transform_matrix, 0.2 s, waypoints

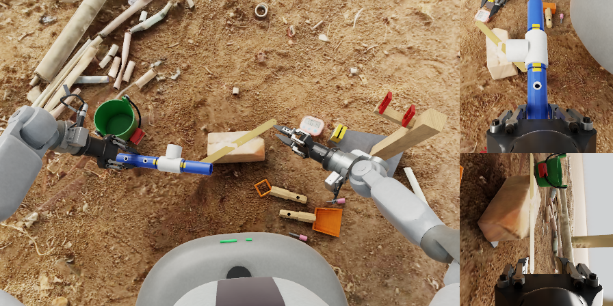R 513 -126 128, 57 74 -35, 28 22 93, 46. L 415 276 184, -7 -62 -78, -98 17 -4, 32. Camera 148 25 1255, 26 0 -97, -2 -100 0
right matrix: -0.773 0.278 0.570 0.513 0.630 0.224 0.744 -0.126 0.079 0.934 -0.348 0.128; gripper: 0.046
left matrix: -0.156 -0.985 -0.075 0.415 -0.766 0.168 -0.620 0.276 0.623 -0.040 -0.781 0.184; gripper: 0.032

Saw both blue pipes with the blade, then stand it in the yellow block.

right matrix: -0.762 0.288 0.580 0.519 0.643 0.228 0.731 -0.133 0.079 0.930 -0.359 0.121; gripper: 0.048
left matrix: -0.156 -0.985 -0.074 0.415 -0.766 0.168 -0.621 0.276 0.624 -0.040 -0.781 0.184; gripper: 0.000
